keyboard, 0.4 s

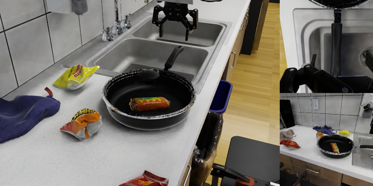R 116 355 937, 0 100 0, -93 0 36, 88. Camera 626, 0 52 85, 100 0 0

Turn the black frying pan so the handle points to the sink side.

esc
